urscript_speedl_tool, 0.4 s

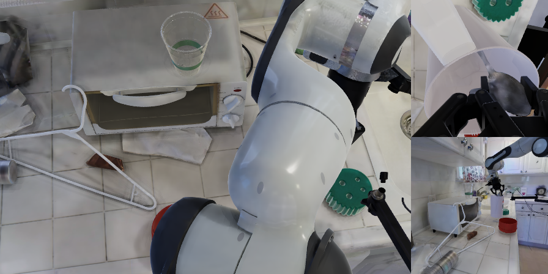R 226 878 443, -16 92 -37, 37 -29 -88, 44. Camera 1076, 0 89 46, 100 0 0

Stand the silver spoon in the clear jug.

speedl(in_tool([0.000, 0.000, 0.000, 0.00, 0.01, 0.01]), a=5)
rq_move(200)
